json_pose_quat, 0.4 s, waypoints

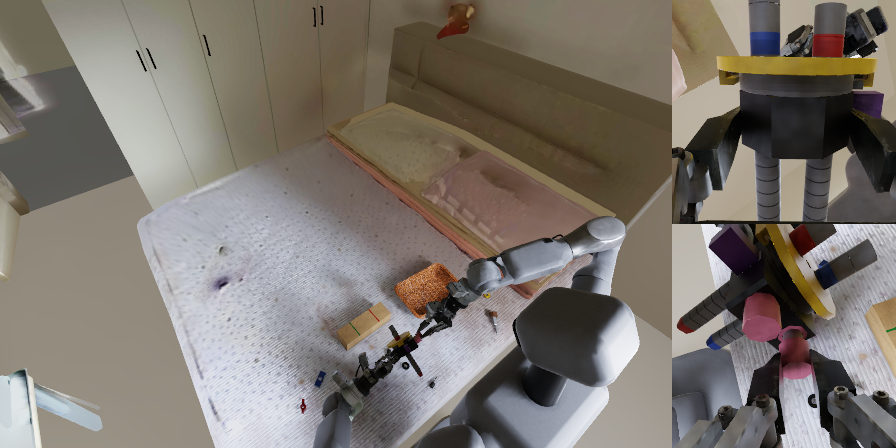R 318 -31 378, 12 59 -80, 98 -21 -1, 21. L 322 46 356, -3 -89 46, -41 43 80, 64. Camera 41 520 1495, 56 -40 -73, -58 -81 0
{"right": {"position": [0.318, -0.031, 0.378], "rotation": [0.204, -0.738, -0.595, -0.243], "gripper": 0.021}, "left": {"position": [0.322, 0.046, 0.356], "rotation": [0.838, 0.505, -0.120, 0.171], "gripper": 0.064}}

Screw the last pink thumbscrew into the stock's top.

{"right": {"position": [0.320, -0.029, 0.375], "rotation": [0.202, -0.739, -0.595, -0.241], "gripper": 0.001}, "left": {"position": [0.323, 0.046, 0.354], "rotation": [0.837, 0.507, -0.119, 0.171], "gripper": 0.045}}
